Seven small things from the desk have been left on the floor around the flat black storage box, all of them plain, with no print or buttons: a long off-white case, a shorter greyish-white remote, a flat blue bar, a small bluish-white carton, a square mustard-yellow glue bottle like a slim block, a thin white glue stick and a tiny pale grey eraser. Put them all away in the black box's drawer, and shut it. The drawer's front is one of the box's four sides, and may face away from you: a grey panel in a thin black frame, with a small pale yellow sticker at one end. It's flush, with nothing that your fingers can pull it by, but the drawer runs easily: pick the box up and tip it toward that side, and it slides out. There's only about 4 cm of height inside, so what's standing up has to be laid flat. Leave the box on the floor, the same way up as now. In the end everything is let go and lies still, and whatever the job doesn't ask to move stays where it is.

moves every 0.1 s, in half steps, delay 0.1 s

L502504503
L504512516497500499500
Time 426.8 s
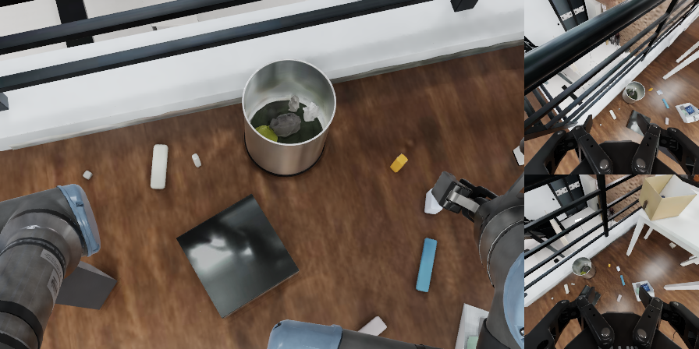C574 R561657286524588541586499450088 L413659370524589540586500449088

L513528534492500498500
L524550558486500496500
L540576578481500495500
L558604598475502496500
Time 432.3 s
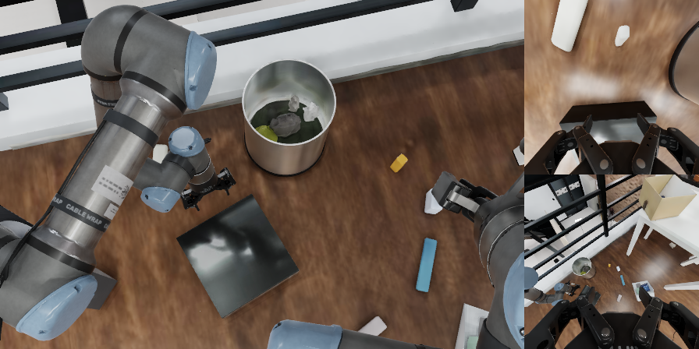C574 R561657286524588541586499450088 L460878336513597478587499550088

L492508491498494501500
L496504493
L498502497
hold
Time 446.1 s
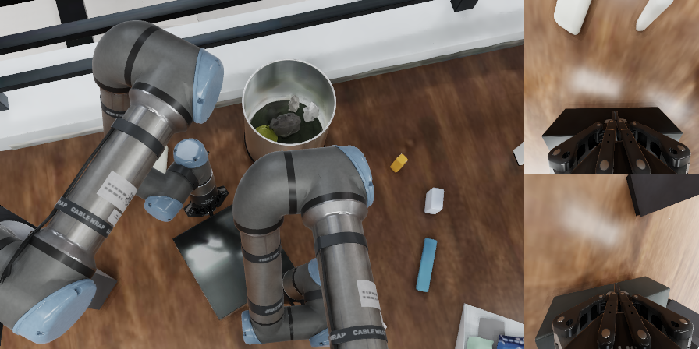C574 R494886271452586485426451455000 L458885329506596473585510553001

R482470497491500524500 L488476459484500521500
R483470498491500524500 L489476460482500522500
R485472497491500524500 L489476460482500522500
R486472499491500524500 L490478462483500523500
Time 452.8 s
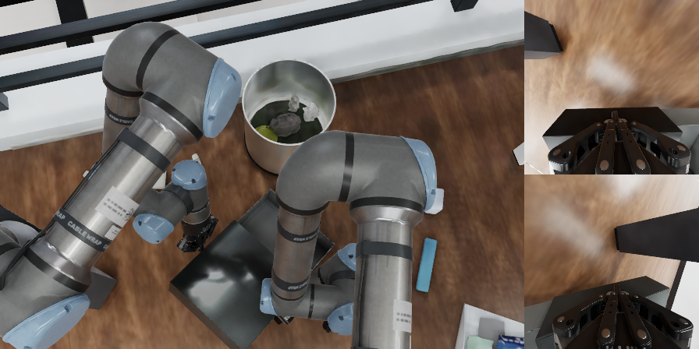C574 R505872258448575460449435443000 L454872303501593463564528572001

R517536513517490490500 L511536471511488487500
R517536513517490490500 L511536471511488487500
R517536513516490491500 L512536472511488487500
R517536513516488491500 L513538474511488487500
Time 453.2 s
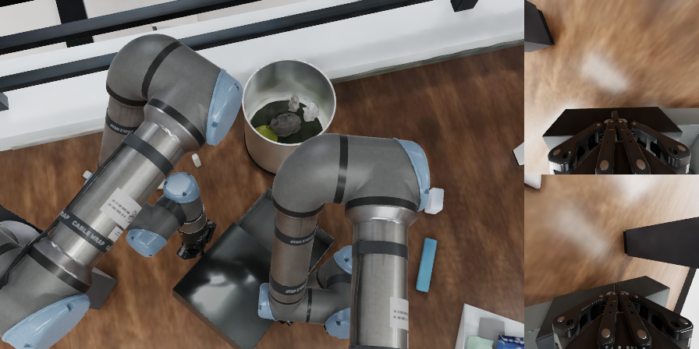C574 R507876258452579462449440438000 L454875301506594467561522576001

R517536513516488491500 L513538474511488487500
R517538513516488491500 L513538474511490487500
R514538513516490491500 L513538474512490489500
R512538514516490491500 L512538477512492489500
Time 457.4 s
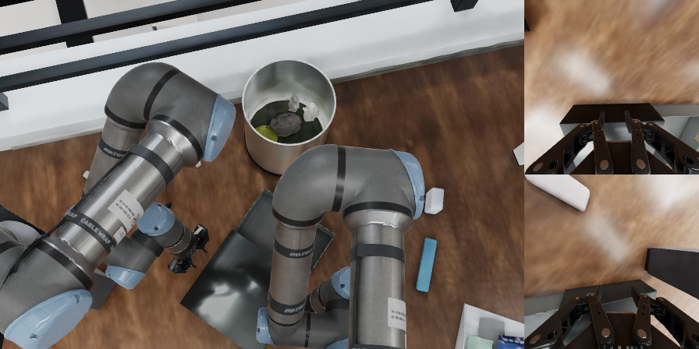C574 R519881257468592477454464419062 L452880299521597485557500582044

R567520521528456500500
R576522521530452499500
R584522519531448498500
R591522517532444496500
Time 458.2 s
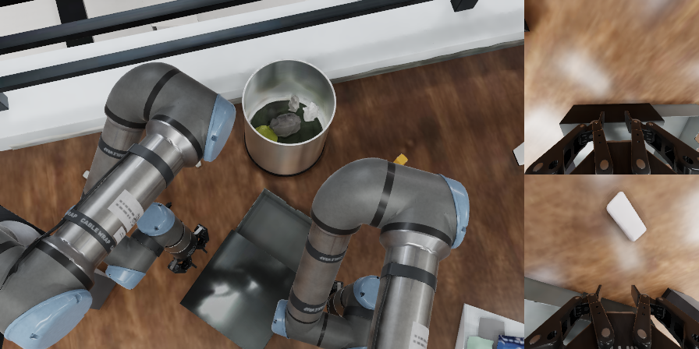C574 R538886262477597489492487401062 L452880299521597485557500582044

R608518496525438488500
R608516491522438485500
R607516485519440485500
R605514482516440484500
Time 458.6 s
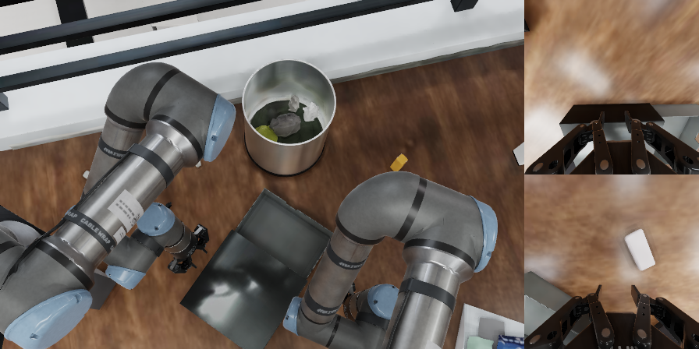C574 R552888262485599495521499402062 L452880299521597485557500582044

R600512478513444483500
R595510476512448484500
R586508474508452486500
R577508474506456487500
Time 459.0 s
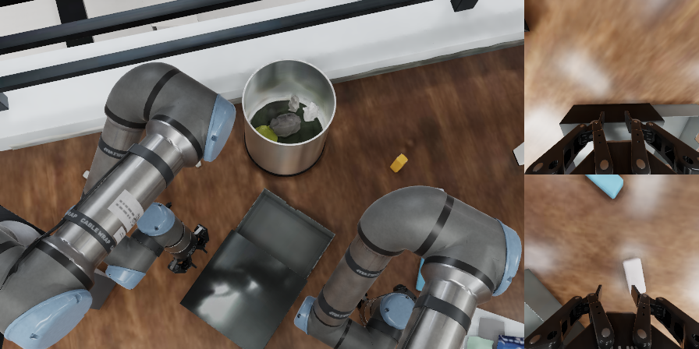C574 R563889260492600498540502408062 L452880299521597485557500582044

R567506476505462488500
R557506479503468489500
R545504481501474490500
R531504485501482493500
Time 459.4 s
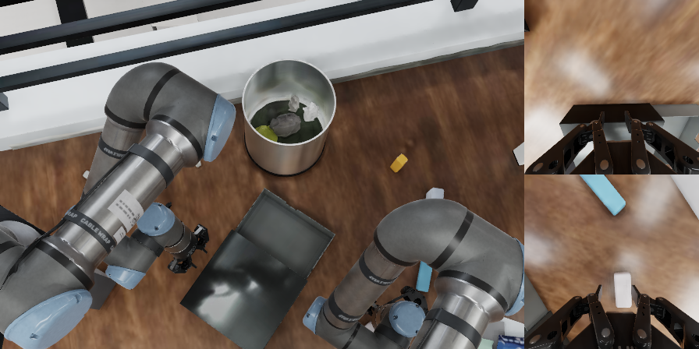C574 R572890257498600500556501417062 L452880299521597485557500582044

R519504489500488496500
R509504492501492497500
R504502495
R502502496
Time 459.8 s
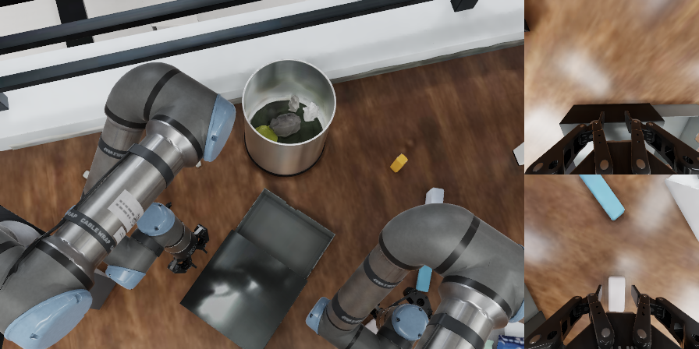C574 R575890256500600500560500420062 L452880299521597485557500582044

hold
hold
hold
L498502508500496500500
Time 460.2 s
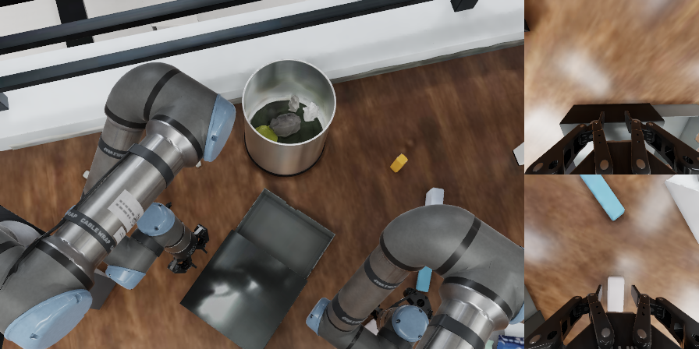C574 R575890256500600500561500420062 L452880299521597485557500582044

L492504530501484502500
L482510565500466504500
L466514607500444509500
L445520646498420513500
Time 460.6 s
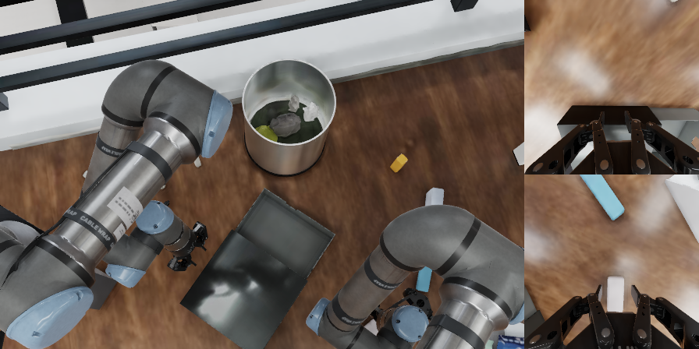C574 R575890256500600500561500421062 L451881302521597487552501586044

L417524681497400515500
L385526706497382518500
L352528720496366521500
L374520671496394516500
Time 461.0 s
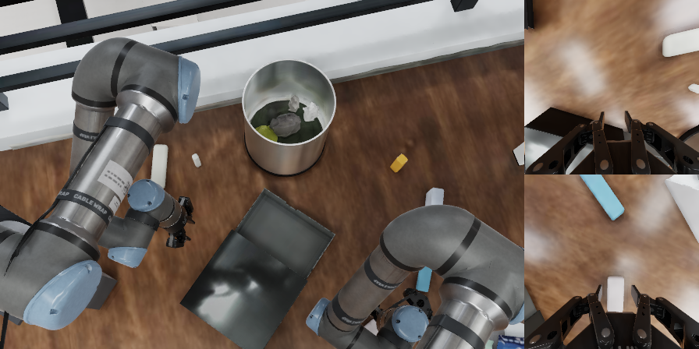C574 R575890256500600500561500420062 L443884322519598493515504599044

L347520668496386516500
L318520661494380517500
L282522659494366517500
L319518622495392515500
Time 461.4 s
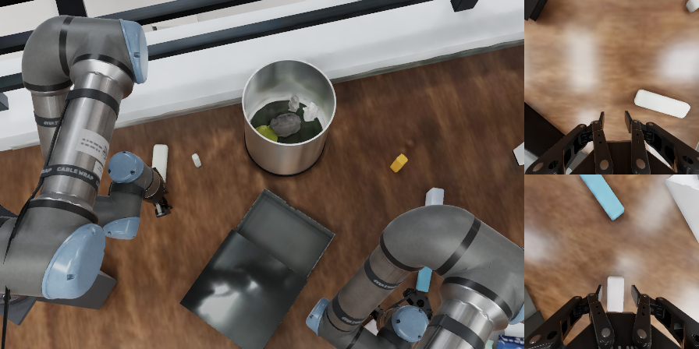C574 R575890256500600500560500420062 L425886343514599499466505594044

L299516608494388513500
L285516588494388513500
L270514573494384513500
L266514558494384513500
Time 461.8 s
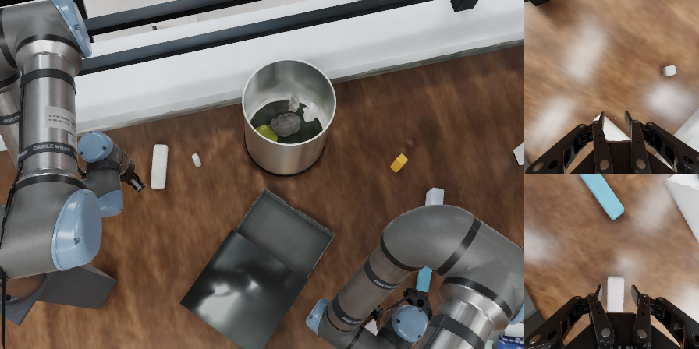C574 R575890256500600500561500420062 L400889357507600501426504567044

L282512537494394513500
L314508521494410510500
L359506511496434509500
L408502504499458505500
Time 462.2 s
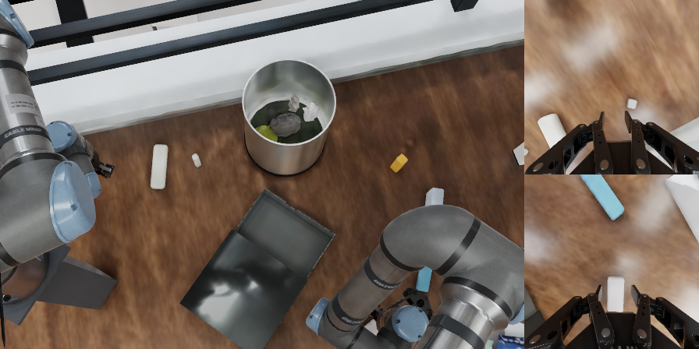C574 R575890256500600500561500420062 L375890362502600500404501528044

L445502504499476503500
L470500503501488502500
L484500504501494502500
L490498503
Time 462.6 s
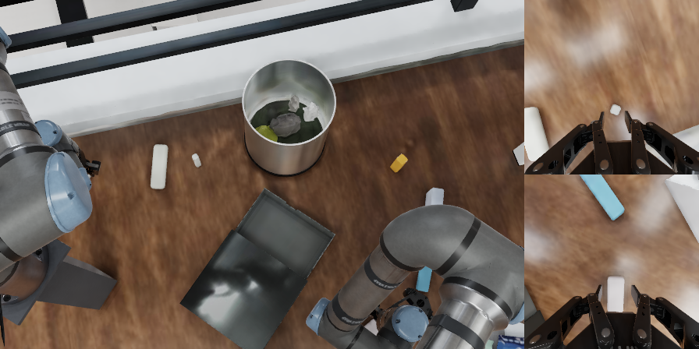C574 R575890256500600500561500420062 L366891362500600500401500515044

L493498504
L495498503
L497498502
hold
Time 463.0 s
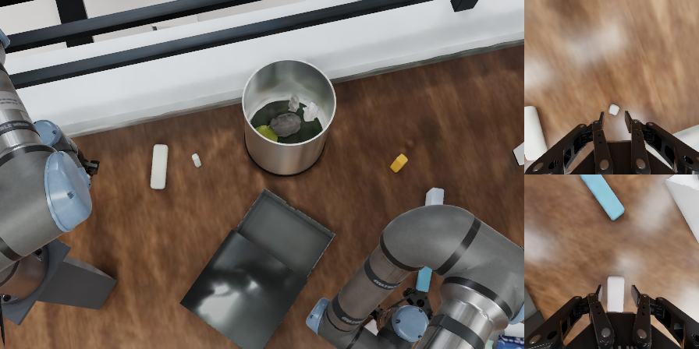C574 R575890256500600500561500420062 L365891362500600500401499514044

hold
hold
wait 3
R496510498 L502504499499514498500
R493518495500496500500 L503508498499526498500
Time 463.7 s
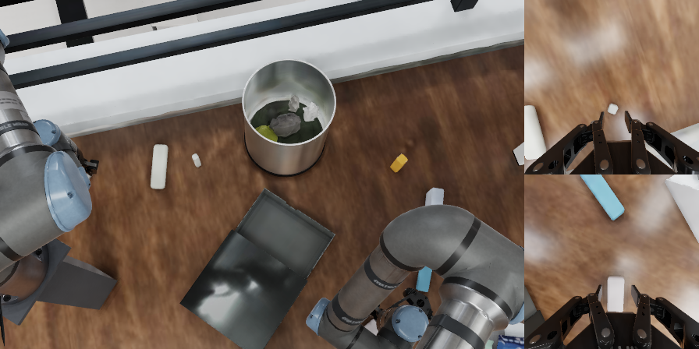C574 R575890256500600500561500420062 L365890363499600500401499515044

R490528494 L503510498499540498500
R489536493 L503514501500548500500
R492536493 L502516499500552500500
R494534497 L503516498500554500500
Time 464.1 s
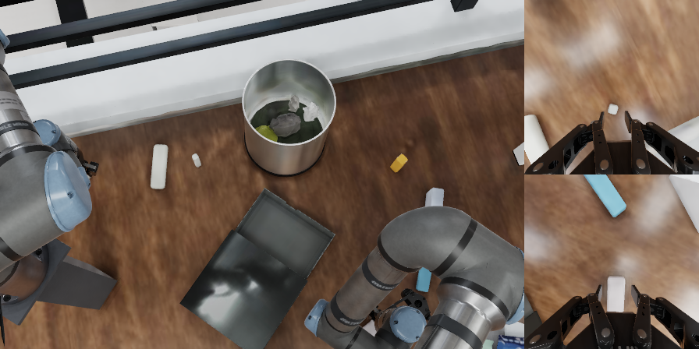C574 R574893255500600500562500421062 L365891363500600500405499531044

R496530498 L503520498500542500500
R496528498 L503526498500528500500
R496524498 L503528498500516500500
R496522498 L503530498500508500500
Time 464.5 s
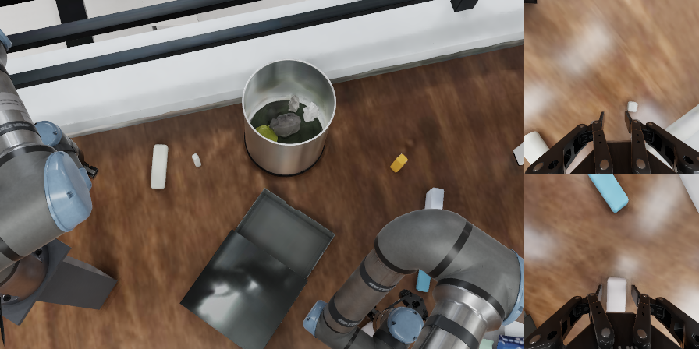C574 R574896255500600500562500421062 L365893363499600501411499545044

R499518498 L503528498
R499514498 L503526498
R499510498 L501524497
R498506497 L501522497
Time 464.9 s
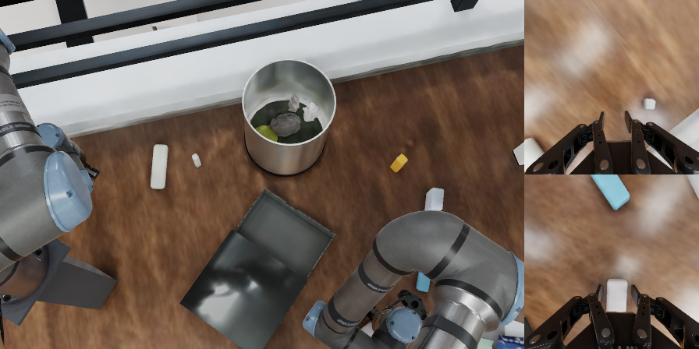C574 R574898255500600500562500421062 L365896363499600501412499547044

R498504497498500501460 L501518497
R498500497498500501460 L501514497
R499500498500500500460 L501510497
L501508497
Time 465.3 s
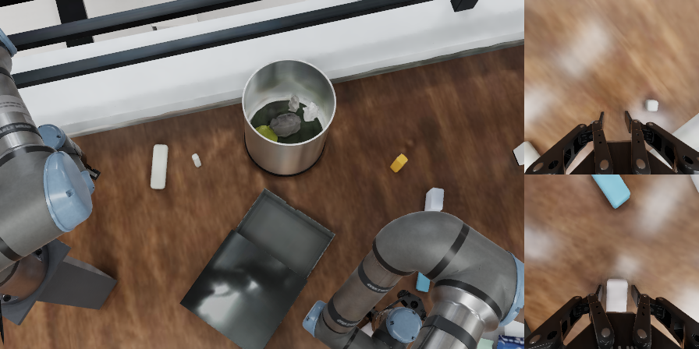C574 R574899255500600500562500421057 L365898363499600501412499548044

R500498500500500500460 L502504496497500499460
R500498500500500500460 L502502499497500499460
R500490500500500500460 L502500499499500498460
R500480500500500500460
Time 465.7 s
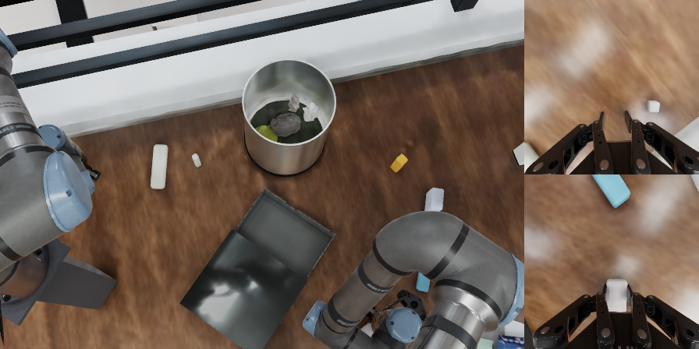C574 R573899255500600500562500422041 L366899362500600500412500548036

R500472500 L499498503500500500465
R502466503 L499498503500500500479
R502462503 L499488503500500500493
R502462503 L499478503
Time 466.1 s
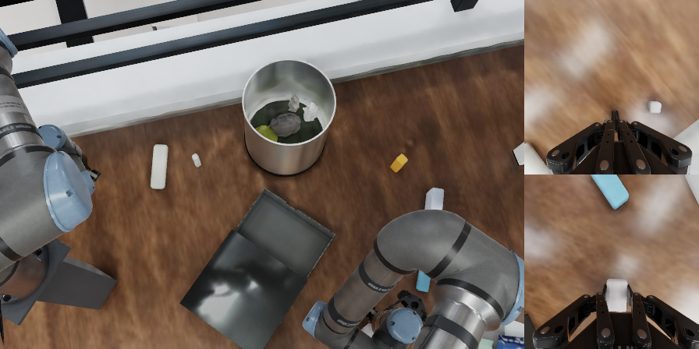C574 R573896255500600500562500422041 L366899362500600500412500548003

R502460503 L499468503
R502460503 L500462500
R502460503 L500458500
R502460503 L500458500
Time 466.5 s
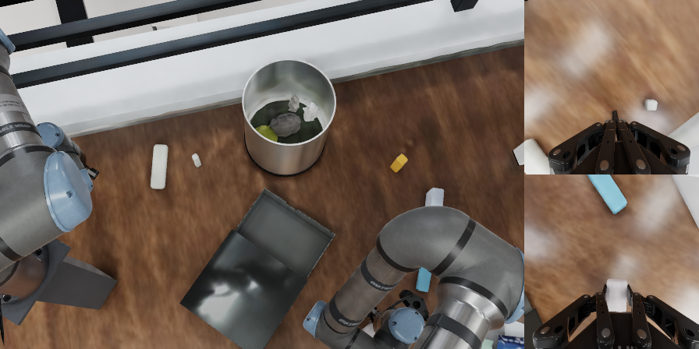C574 R573891255500600500562500422041 L366895363500600500412500548000

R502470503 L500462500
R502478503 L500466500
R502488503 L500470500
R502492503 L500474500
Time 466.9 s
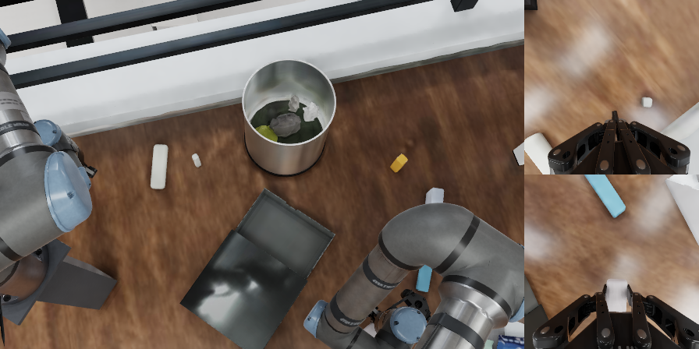C574 R573888255500600500562500422041 L366892363500600500412500548000

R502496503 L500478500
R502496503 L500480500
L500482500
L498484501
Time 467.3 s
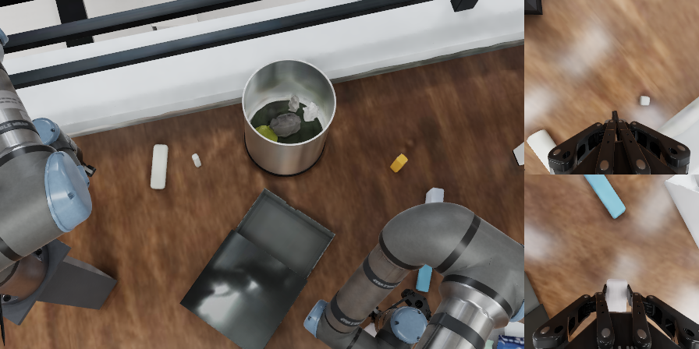C574 R573888255500600500562500422041 L366889363500600500412500548000

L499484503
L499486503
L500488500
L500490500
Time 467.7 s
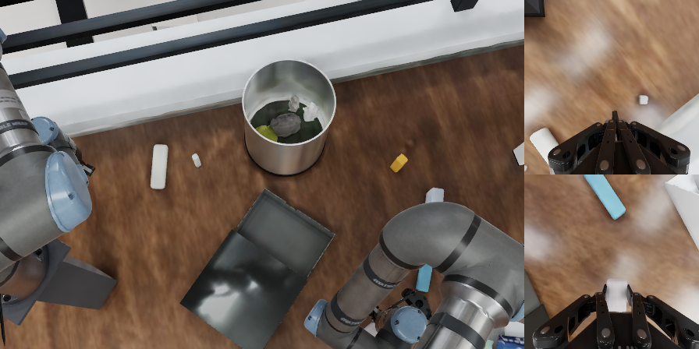C574 R574887255500600500562500422041 L366887363500600500412500548000

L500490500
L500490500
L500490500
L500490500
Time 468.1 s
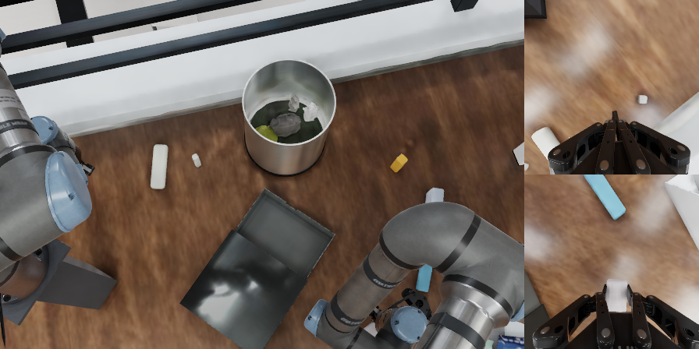C574 R574887255500600500562500422041 L366886363500600500412500548000

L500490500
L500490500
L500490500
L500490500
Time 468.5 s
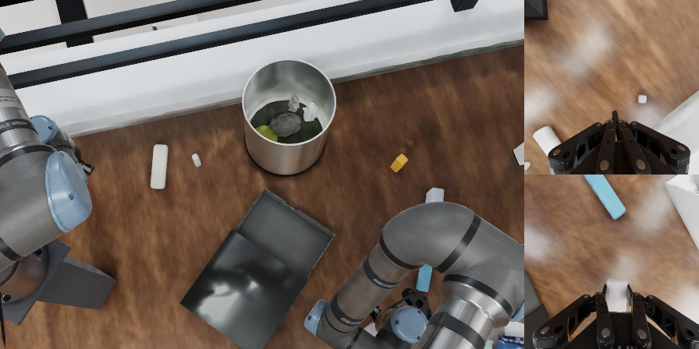C574 R574887255500600500562500422041 L366885363500600500412500548000

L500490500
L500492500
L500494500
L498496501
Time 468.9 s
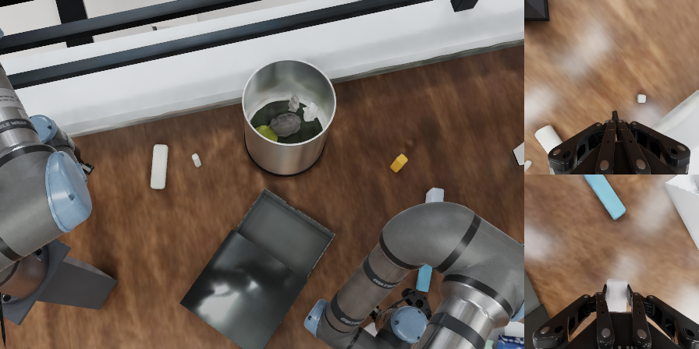C574 R574887255500600500562500422041 L366884363500600500412500548000

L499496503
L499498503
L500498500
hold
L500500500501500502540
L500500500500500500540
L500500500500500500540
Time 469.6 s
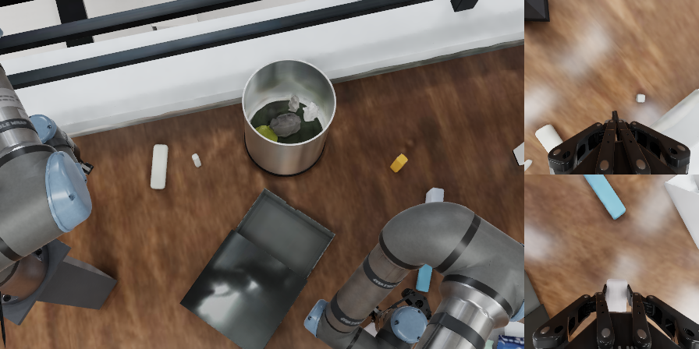C574 R574888255500600500562500422041 L365884363500600500412500548001

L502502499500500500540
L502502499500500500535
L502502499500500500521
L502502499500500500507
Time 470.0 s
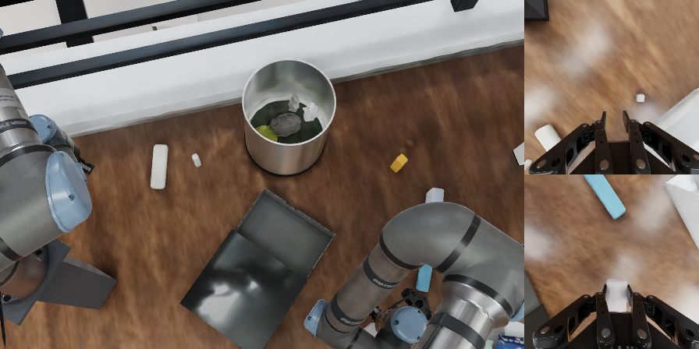C574 R574888255500600500562500422041 L365884363500600500412500548041

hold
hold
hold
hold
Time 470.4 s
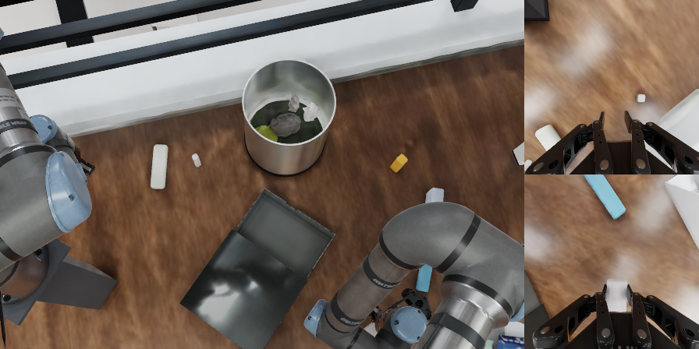C574 R574888255500600500562500422041 L366884363500600500412500548044

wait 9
L477508508500502500500
L423528523500508500500
L370546535500512500500
L355550537500512500500
L382540528500510500500
L421526515500506500500
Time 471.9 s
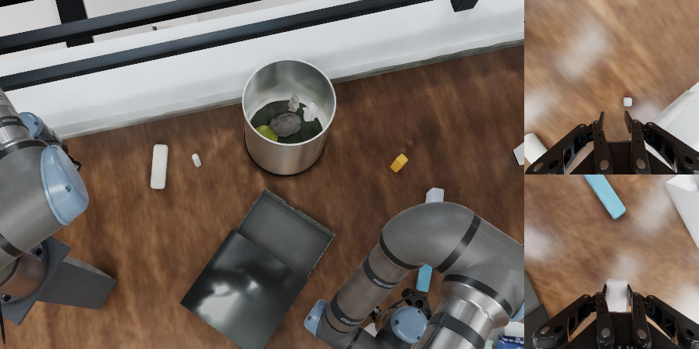C574 R574888255500600500562500422041 L352889367500600500414499551044

L456514507
L479508503
L491504500
L497504499
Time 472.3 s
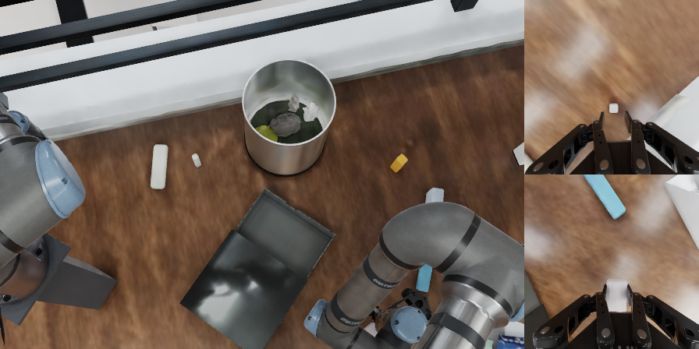C574 R574888255500600500562500422041 L346890368499600501415499553044

hold
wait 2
R498500508
R490498535500498500490
R478492575500494500490
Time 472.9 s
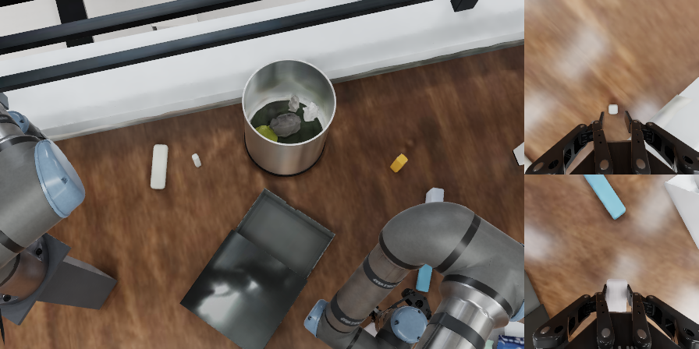C574 R573888255500600500562500422041 L346891368500600500415499553044

R460486624500490500490
R434480671500484500490
R401474711500480500490
R362468735500478500490
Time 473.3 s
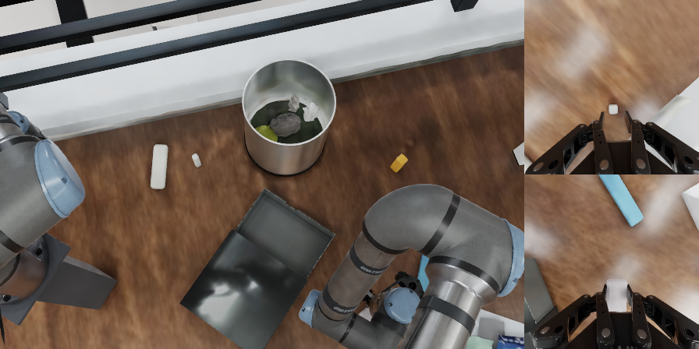C574 R568886271499600500566500425041 L346891368500600500415499553044

R381472687500482500490
R351468691500480500490
R320464690500480500490
R350470648502484499490
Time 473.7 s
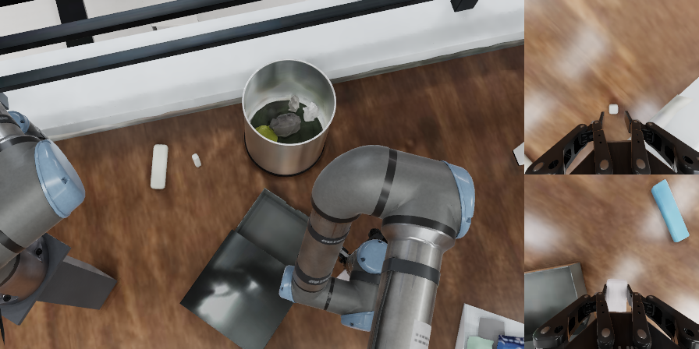C574 R554883293500600499571500430041 L346891368500600500415499553044

R318466650502482499490
R296464639502482499490
R276460632500480500490
R320468600500486500490
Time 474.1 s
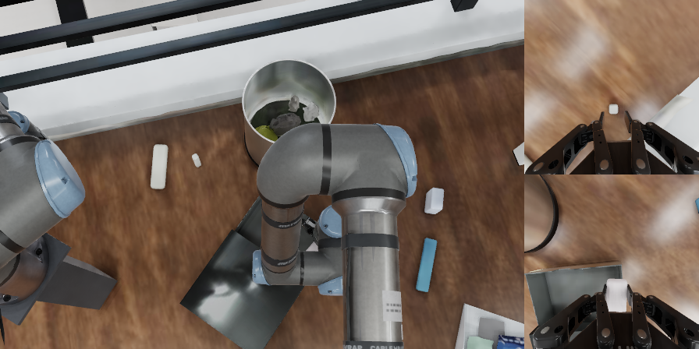C574 R530878313500600500577500436041 L346891368500600500415499553044

R324470582500486500490
R345474563500488500490
R373478547501490502490
R409484531501494502490
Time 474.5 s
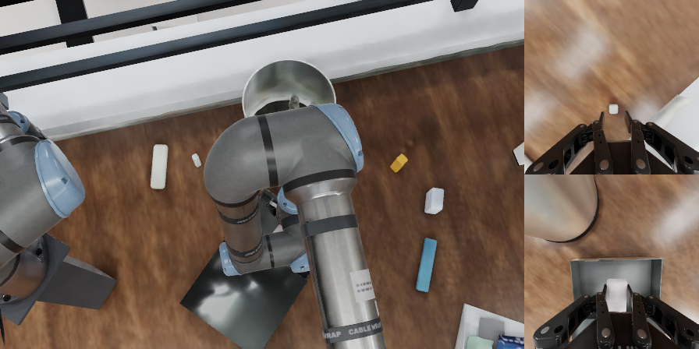C574 R509875323500600499581500441041 L346891368500600500415499553044

R444490518
R469494511
R485496506
R493496504
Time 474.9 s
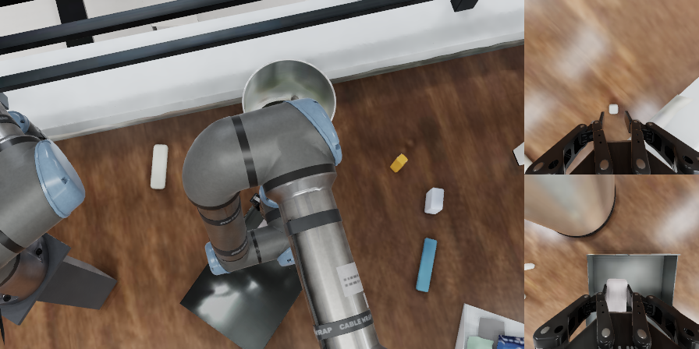C574 R503874325499600500582500442041 L346891368500600500415499553044

R498498504
hold
hold
hold
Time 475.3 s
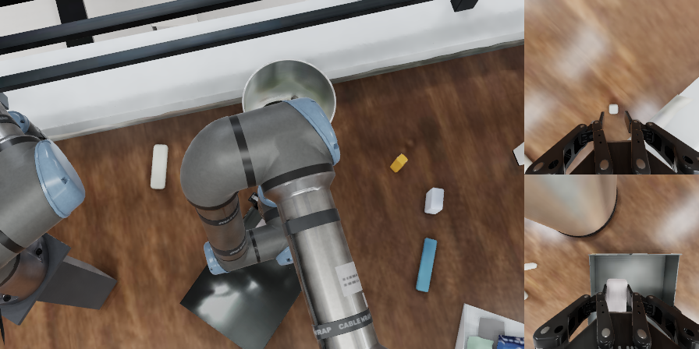C574 R502874325499600500582501442041 L346891368500600500415499553044

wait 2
R500510500 L500508500
R497520502 L500518500
R495530503 L500526500
R494538501499498498490 L502534496499498498500
R494542501 L504534495
R492544502 L504532495
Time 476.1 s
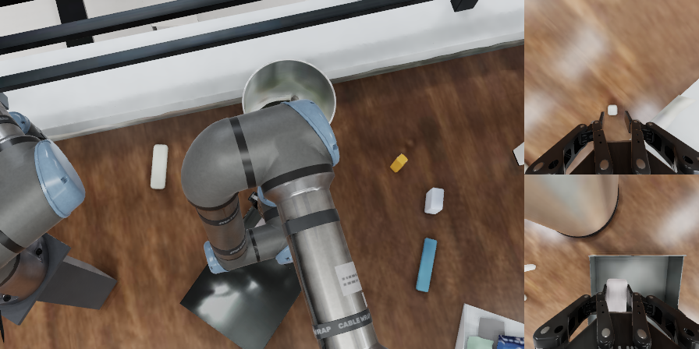C574 R501877326499600500582501442041 L346893368499600501415499552044

R494544501 L504530495
R495544499 L502526496
R496544498 L502524496
R498546497 L502522496
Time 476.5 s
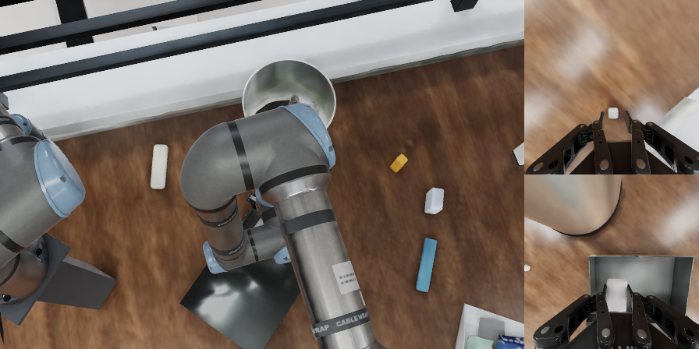C574 R501881327500600500582500443041 L346896368500600500415500552044

R498546497 L502518496
R500546496 L503514498
R500546496 L503510498
R500546496 L503506498
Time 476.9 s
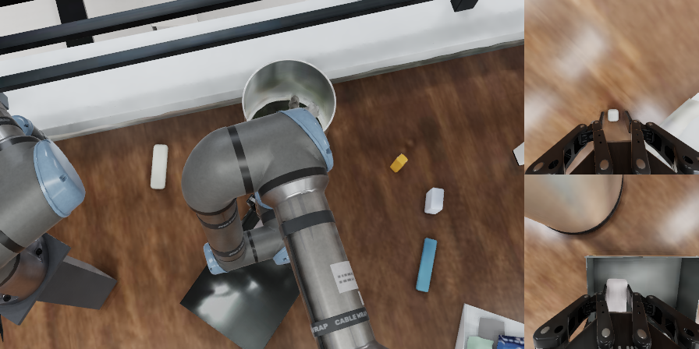C574 R501886327500600500582500443041 L346898368500600500415500552044

R500546496 L505504497500500500460
R499546494 L504502495500500500460
R495542487 L505500497500500500460
R489538481 L503500498
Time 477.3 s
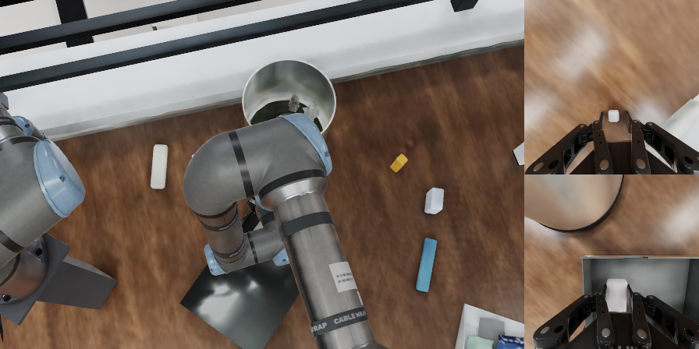C574 R501892327500600500582500443041 L346899368500600500415500552036

R485528474 L502500499500500500465
R480520470 L502500499500500500479
R478512466 L500490500500500500479
R478508462 L500480500500500500479
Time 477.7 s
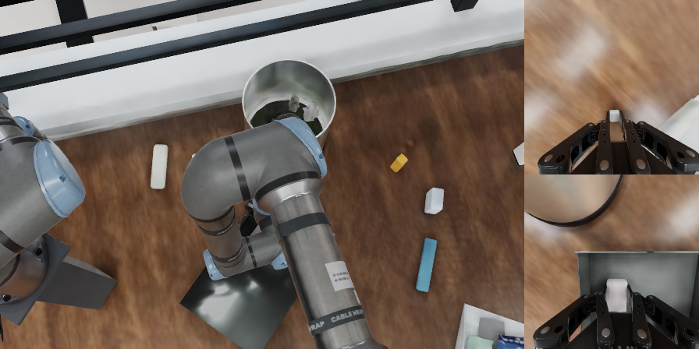C574 R499895324500600500582500443041 L346899368500600500415500552022

R477506460 L500470500
R477504460 L495462503
R477504460 L496458505
R477502460 L496456505
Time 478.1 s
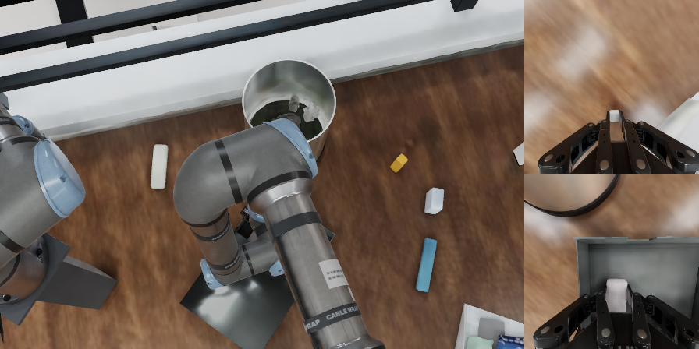C574 R496895320500600500582500443041 L347896367500600500415500552022

R478504462 L496456505
R479508464 L496456505
R486510471 L496456505
R491512480 L495456503
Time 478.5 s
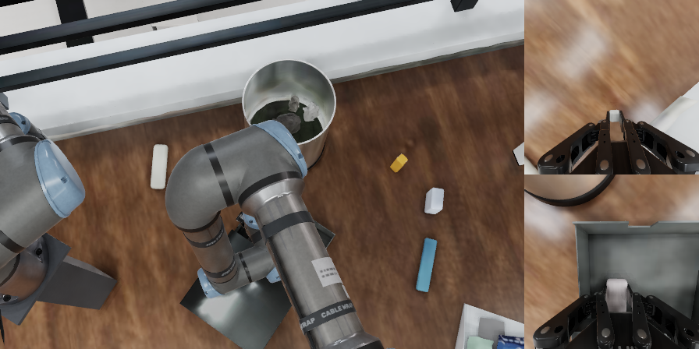C574 R493896316500600500582500443041 L347891367500600500415500552022

R497508486500498500514 L495456503
R500506491500498500509 L495456503
R499504494500498500509 L495466503
R500502496500500500509 L496476505
